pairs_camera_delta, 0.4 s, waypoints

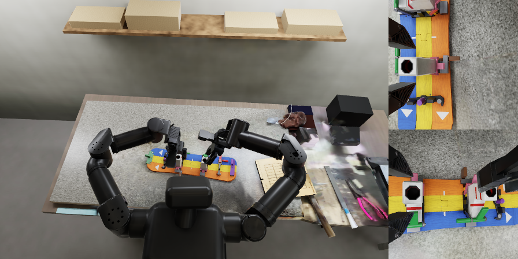R 72 163 1318, -36 54 76, 16 -77 62, 55. L -92 155 1321, 1 48 88, -99 -13 9, 53. Camera 1344, 0 -53 -85

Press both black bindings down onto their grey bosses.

R: position x=+11 y=-3 z=-15 rotation rx=-1.0 ry=+0.0 rz=-0.2 grip=+1 | L: position x=-7 y=-7 z=-14 rotation rx=-0.3 ry=-0.1 rz=+0.0 grip=+1
